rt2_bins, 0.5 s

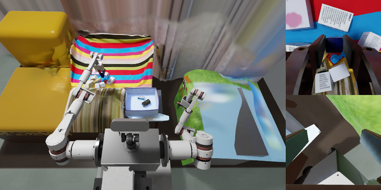R 394 -399 91, 0 0 -100, -67 -74 0, 78. L 802 335 89, 21 -2 -98, -13 -99 -1, 28. Camera -192 -36 1284, 53 -2 -85, 0 -100 2

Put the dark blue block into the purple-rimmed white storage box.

0 128 128 128 128 128 128 0 110 40 144 127 128 117 226
